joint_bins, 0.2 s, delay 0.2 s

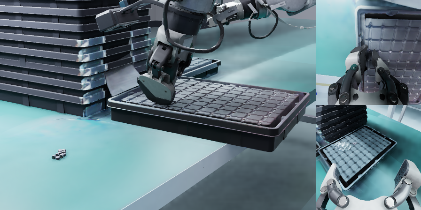R joints -134 -77 114 -106 -81 -31 -21, 260 -342 123, 93 26 -24, 27 -96 2, 121. L joints 70 -61 -39 -106 61 28 -71, 329 106 50, 28 -12 -95, -39 -92 0, 8. Camera 288 767 233, 6 -96 -29, -100 -7 0

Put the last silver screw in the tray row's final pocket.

128 128 128 128 128 128 128 255 131 137 131 100 135 136 115 103
